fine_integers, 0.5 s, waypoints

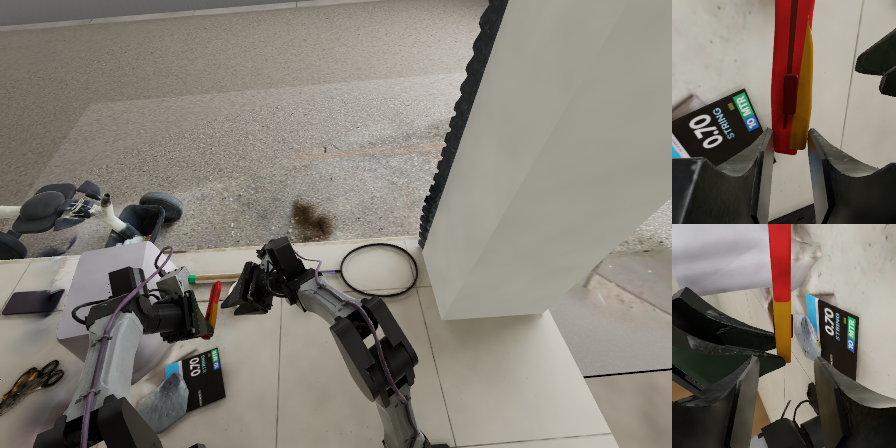R 339 170 135, 8 90 -42, -1 -43 -90, 42. L 289 235 122, 41 -39 -83, 1 -90 43, 25. Camera -42 -57 886, 64 -4 -77, -7 -100 0
33852,17037,13503,-20092,637,-788,4191,28872,23485,12200,26491,1340,5654,2527

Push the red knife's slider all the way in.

32708,16386,14259,-20088,362,-628,4222,28886,23568,12511,26536,1421,5669,0
